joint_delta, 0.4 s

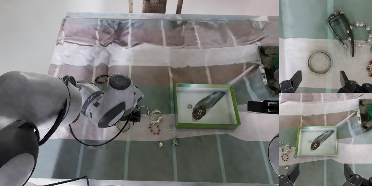R joints -5 -64 -8 -161 -3 125 -9, 346 -365 396, 46 1 -89, 0 -100 -1, 88. L joints -8 15 -21 -141 13 153 -42, 412 70 53, -1 2 -100, 4 -100 -2, 78. Camera 69 -7 964, 48 1 -88, 3 -100 0

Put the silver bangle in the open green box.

L499521514492515536517499
